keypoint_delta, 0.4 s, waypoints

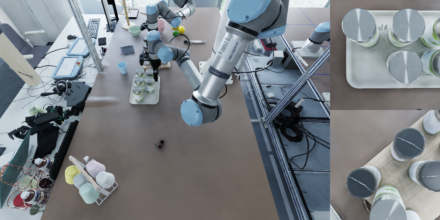R -99 844 1215, 0 100 0, 61 0 79, 87. L -71 837 868, -1 100 0, 2 0 100, 73. Camera 1018, -1 82 57, 100 1 0

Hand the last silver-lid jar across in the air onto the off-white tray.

R500499492501500504498500495 L500500500500500504500500495
